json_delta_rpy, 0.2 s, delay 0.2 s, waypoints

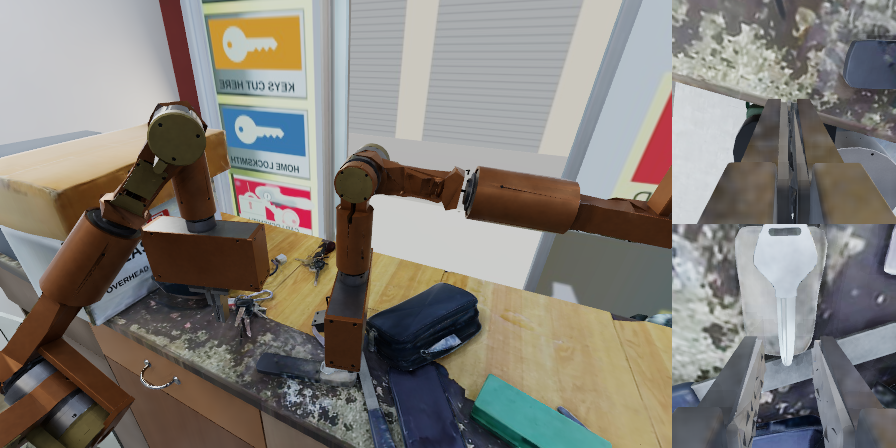R 738 -22 51, 1 0 -100, 98 -18 1, 16. L 768 174 110, 0 -1 -100, -17 -99 1, 0. Base. Camera 397 1 460, 88 0 -47, 0 -100 0

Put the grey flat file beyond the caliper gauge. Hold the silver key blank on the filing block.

{"right": {"position": {"x": -40.0, "y": -9.9, "z": 10.0}, "rotation": {"roll": 6.0, "pitch": -3.0, "yaw": -23.1}, "grip": 0.26}, "left": {"rotation": {"roll": -0.6, "pitch": -0.1, "yaw": -0.5}}, "base": {"forward": 0.0, "left": 0.0, "turn_left": 0.1}}
